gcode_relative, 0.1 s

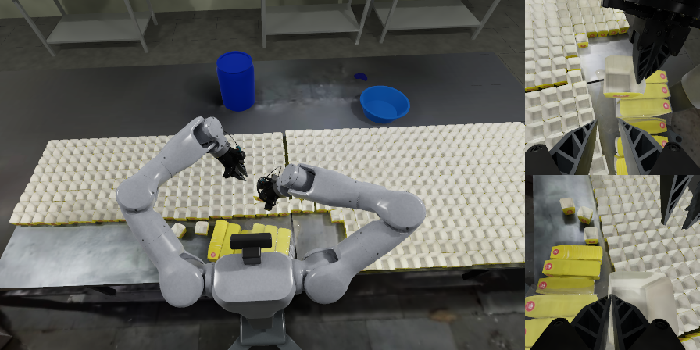R 334 -23 349, 23 51 -83, 96 -26 11, 0. L 406 38 384, -23 -48 -84, -96 26 12, 22. Camera -189 -34 1304, 55 0 -84, -4 -100 -2

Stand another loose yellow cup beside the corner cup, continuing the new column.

T1 G91 G1 X9.8 Y-7.5 Z-8.3 A1.7 B-0.2 C-2.9 S0.0
T2 G91 G1 X0.0 Y0.0 Z0.0 A0.0 B0.0 C0.0 S22.3
